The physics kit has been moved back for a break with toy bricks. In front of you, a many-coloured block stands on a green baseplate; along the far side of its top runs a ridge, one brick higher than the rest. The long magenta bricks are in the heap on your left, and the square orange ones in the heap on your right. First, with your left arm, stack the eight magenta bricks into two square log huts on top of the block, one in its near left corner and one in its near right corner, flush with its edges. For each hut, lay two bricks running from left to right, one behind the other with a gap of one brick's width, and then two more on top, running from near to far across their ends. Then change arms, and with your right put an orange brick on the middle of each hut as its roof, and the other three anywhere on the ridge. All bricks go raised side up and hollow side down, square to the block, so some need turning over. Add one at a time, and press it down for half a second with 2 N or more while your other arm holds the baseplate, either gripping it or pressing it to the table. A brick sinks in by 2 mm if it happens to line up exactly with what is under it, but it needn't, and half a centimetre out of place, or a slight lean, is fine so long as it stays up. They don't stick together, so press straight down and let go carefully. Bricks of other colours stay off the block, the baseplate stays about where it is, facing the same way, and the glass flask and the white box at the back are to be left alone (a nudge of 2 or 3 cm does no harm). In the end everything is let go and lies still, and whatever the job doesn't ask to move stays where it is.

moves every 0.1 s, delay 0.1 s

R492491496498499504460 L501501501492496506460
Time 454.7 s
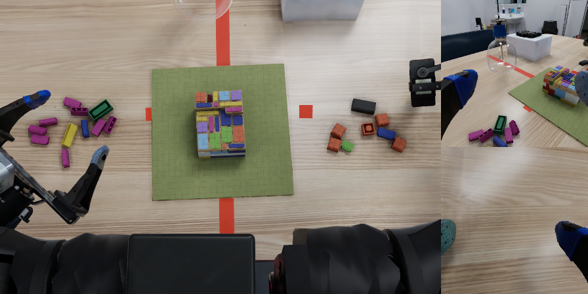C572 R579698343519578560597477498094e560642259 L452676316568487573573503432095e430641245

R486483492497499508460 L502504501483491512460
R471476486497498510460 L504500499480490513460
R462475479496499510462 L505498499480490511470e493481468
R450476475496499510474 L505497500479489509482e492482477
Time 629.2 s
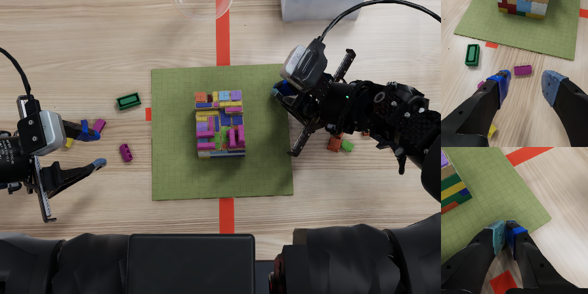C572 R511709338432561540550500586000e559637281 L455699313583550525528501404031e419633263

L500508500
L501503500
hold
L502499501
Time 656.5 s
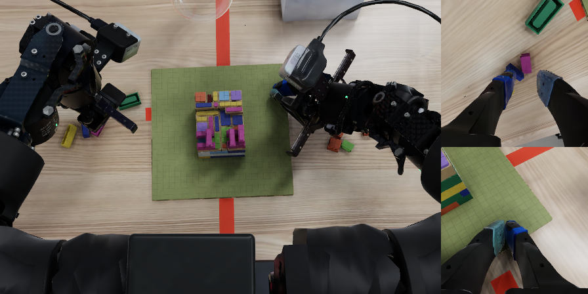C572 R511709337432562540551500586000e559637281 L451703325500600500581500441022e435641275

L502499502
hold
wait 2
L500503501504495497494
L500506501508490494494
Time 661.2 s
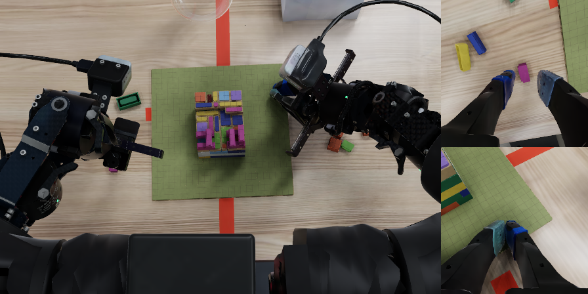C572 R511709337432562540551500586000e559637281 L458701315506598517595500469024e432643258

L501491520501529500500
L501497521500528501500
L501501521500528501500
L502503521500528501500
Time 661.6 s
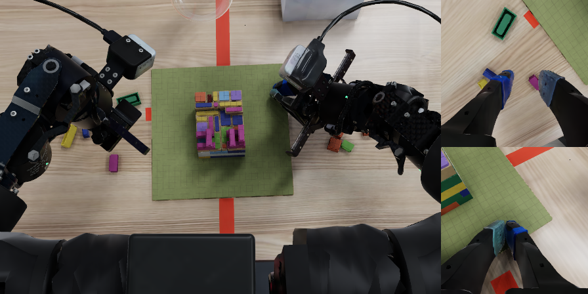C572 R511709337432562540551500586000e559637281 L459698323512598513574500432025e430640267

L503504521500528500500
L504504521500528500500e501485532
L502504521500528501500e498477537
L498507513500517501500
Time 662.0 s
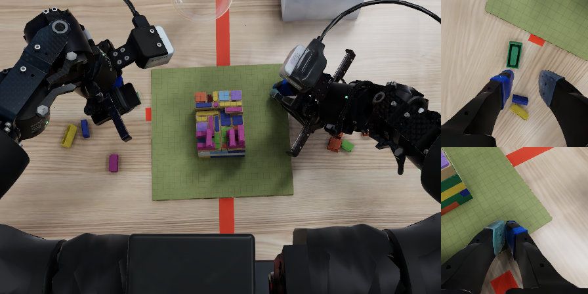C572 R511709337432562540551500586000e559637281 L462699331518598508540500408025e431637278

L492510505500504502500
L496508499
L501503498e499497502
Le498497503
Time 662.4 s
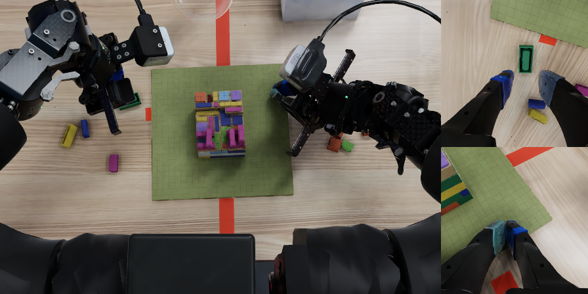C572 R511709337432562540551500586000e559637281 L461702333517598506531500405025e431633283

hold
L497499502
L498499501
hold
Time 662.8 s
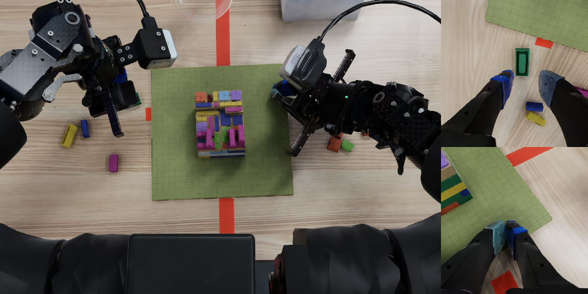C572 R511709337432562540551500586000e559637281 L461702332517598505531500405025e430633284

hold
hold
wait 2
L502506501
L504512502
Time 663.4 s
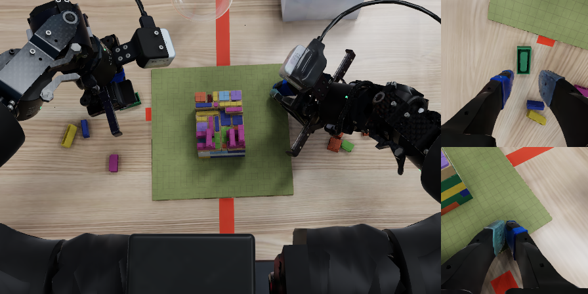C572 R511709337432562540551500586000e559637281 L461702333517598506531500405025e430633284

L503515500
L503513499e504496508
L500510499e501494508
L499508500
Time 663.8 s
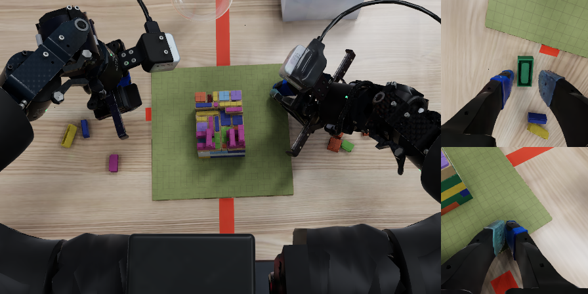C572 R511709337432562540551500586000e559637281 L462707333517598506531500405025e432633286

L499505500
L502504499
L502502500500500500482
L501502499500500500482
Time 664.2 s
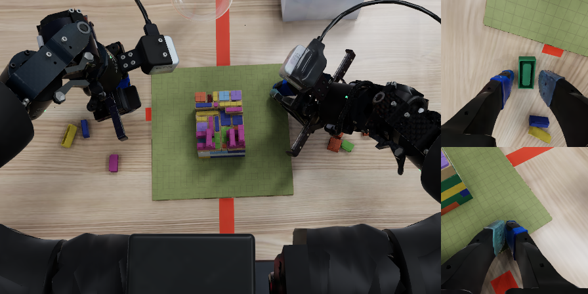C572 R511709337432562540551500586000e559637281 L461709333517598506532500405021e433632287

L501501499500500500491
L501501499500500500493
L501501499500500500493
L501501499500500500493
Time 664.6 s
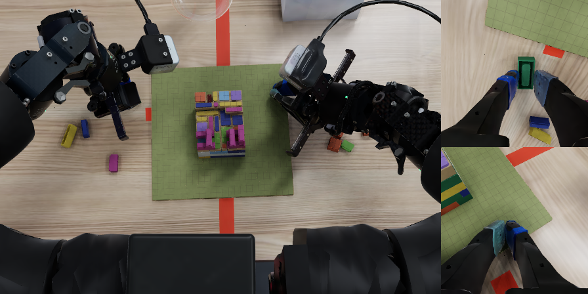C572 R511709337432562540551500586000e559637281 L461709334517598506532501405015e433632287

L501496499
L500491499
L495489498500493500490
L487490497500486500490
L484496495500484500490
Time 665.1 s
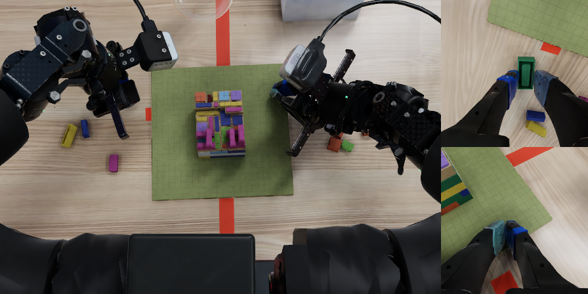C572 R511709337432562540551500586000e559637281 L460706333516598507538501407015e431631285

L483501494500484500490e487496491
L483504494500483500490e489497492
L481506493499484500490
L491507495499491499490
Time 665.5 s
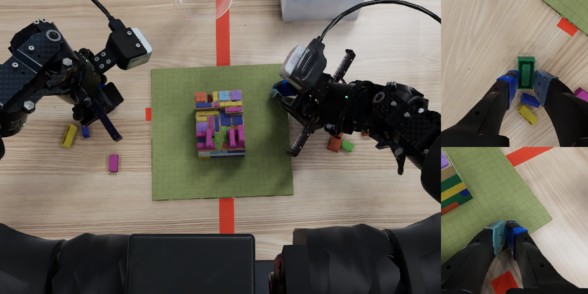C572 R511709337432562540551500586000e559637281 L453707331514598511559501419015e426631282

L497507499500497500490
L500505501
L501504500
L501502500500500500514
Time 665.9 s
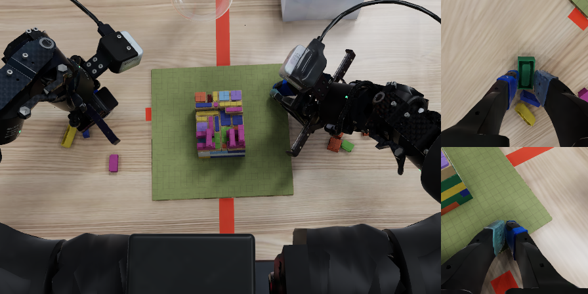C572 R511709337432562540551500586000e559637281 L452708330514598512563500422015e426631280

L501501499500500500511
L501501499500500499508
hold
hold
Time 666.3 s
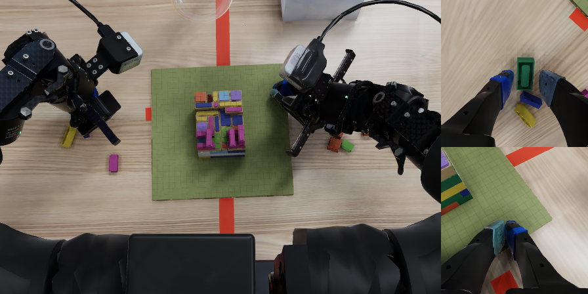C572 R511709337432562540551500586000e559637281 L452709330514598512563500422026e426631280

hold
L500494500
L500488500
L501480499504508493500
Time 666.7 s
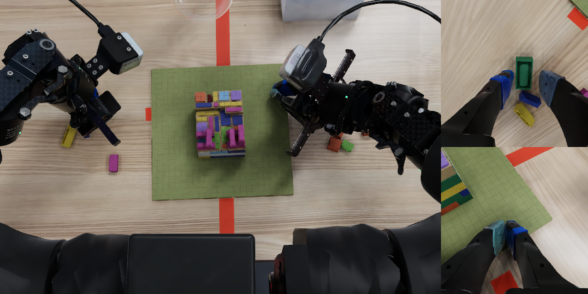C572 R511709337432562540551500586000e559637281 L452708329514598511563500422026e425631280

L501475499509515487500
L497478491510518484508
L498483484509519483508
L497491478507518482505
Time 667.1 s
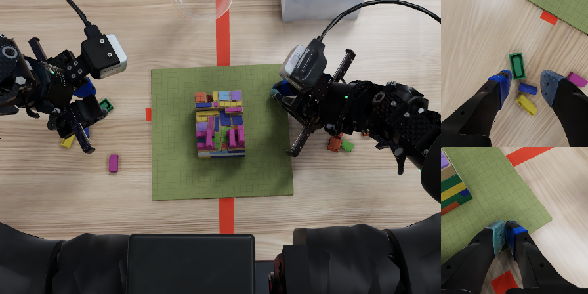C572 R511709337432562540551500586000e559637281 L453700327535592517545500411031e418626275

L497496476506518482500
L496503473504518483500e494493498
L494505473503518483500e500498504
L493505475501518483500
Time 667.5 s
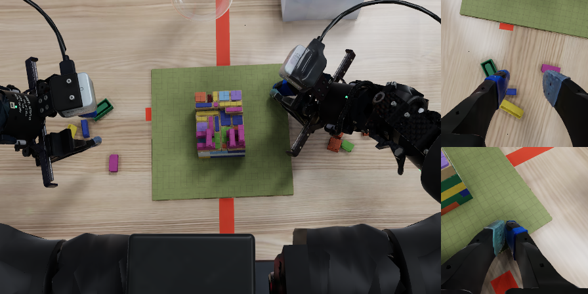C572 R511709337432562540551500586000e559637281 L453698318562577513519501402033e414623271

L494505477500517482500
L497509487500510490500
L495512497
L499506503
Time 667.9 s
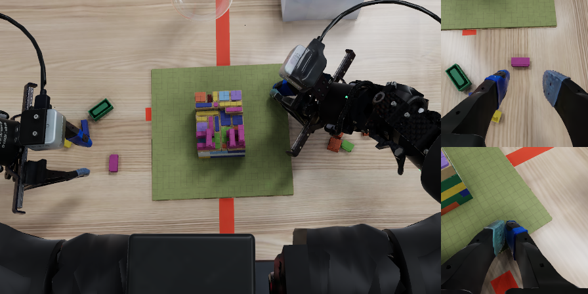C572 R511709337432562540551500586000e559637281 L452701310577564500500500400033e418626275

L500502502e504506498
Le501504496
L502498502
L502499501
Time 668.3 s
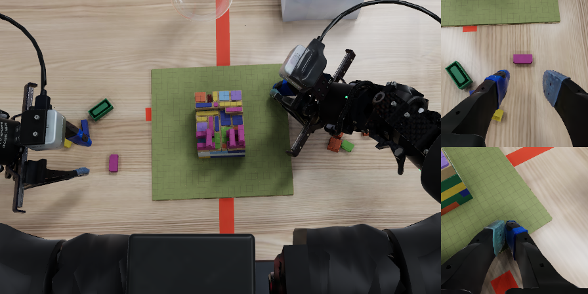C572 R511709337432562540551500586000e559637281 L451702310576565500500501400033e419628275

hold
hold
hold
L507503500
L513506500
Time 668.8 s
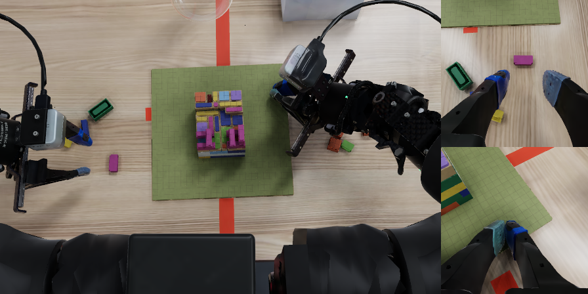C572 R511709337432562540551500586000e559637281 L452702310576565500500501400033e419628275

L518508499499500499500
L518507500
L510509500
L502510500
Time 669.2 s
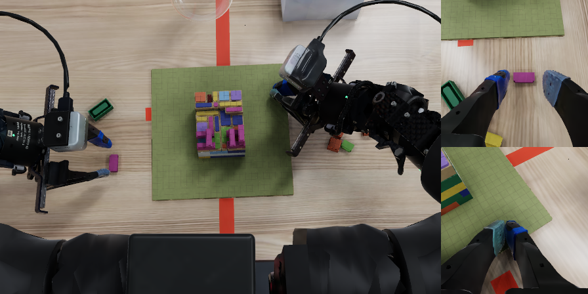C572 R511708337432562540551500586000e559637281 L458705310577564500499500400033e422631276

L498510500
L499508499
L499505500
L499503501
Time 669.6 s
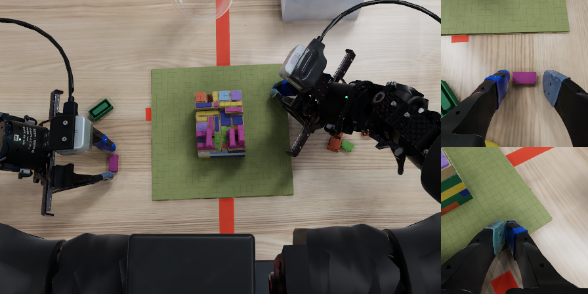C572 R511708337432562540551500586000e559637281 L458708310577564500500500400033e425633277

L499502501500500500480
L500501500500500500480e502503497
L499500500500500500488e500503496
L500499501500499500492
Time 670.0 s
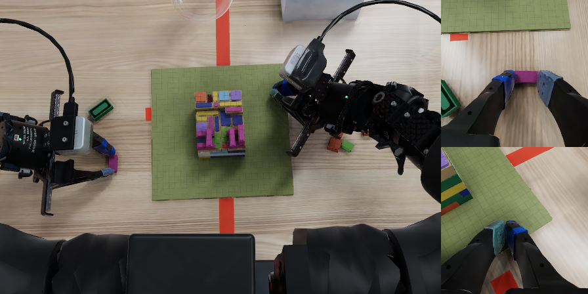C572 R511708337432562540551500586000e559637281 L458709310577564500500500400022e426634278

L501500500500499500492
L500500500500500500492
L498496499
L499490500
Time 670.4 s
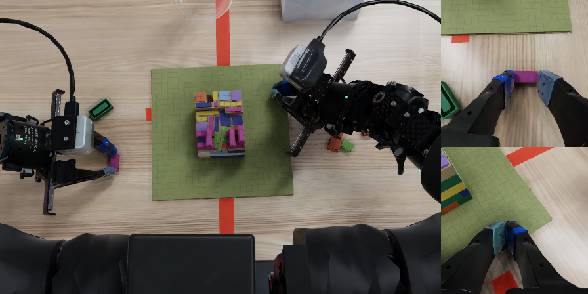C572 R511708337432562540551500586000e559637281 L458708310577564500500500400022e426633276

L494490498501500511490
L488492496501500522490
L488492494502501526490
L489494491501503526490
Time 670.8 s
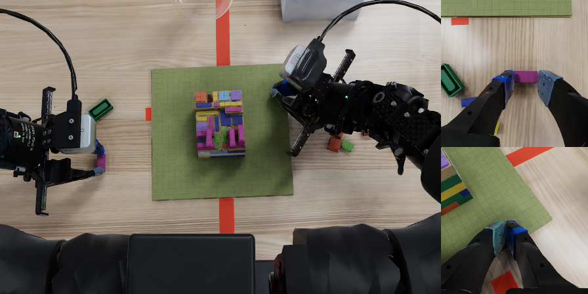C572 R511708337432562540551500586000e559637281 L453707310561579501503499400022e418628271

L489497491501503526490
L487497493501502526490
L487498494502501526490
L486498495502501526490
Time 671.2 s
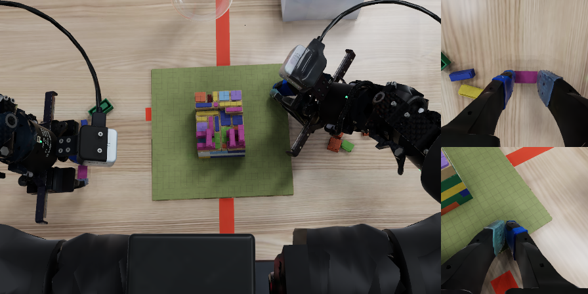C572 R511708337432562540551500586000e559637281 L447707306526597499501499400022e413623269

L487499495502501526490
L489499496502501526490
L489500493501501526490
L488501493500501527490
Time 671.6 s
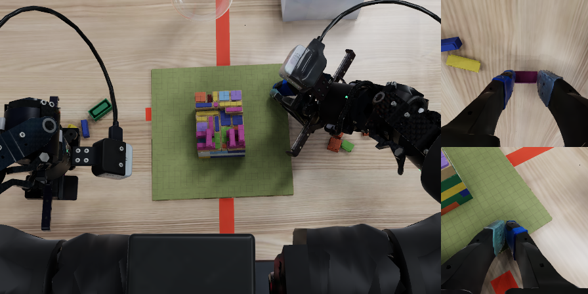C572 R511708337432562540551500586000e559637281 L440707304486599501502501400022e416627270

L487502493500501527490
L487503493501501527490
L491506495501501516490
L498508498500500504490
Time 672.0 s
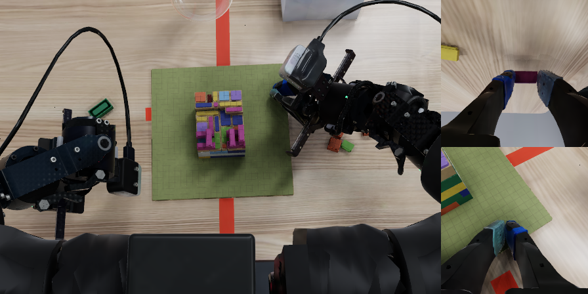C572 R511708337432562540551500586000e559637281 L435708301453588500500500400022e423633273

L499505502
L499502502e503505494
L502501502500500500514e503505494
L501500501500500500512
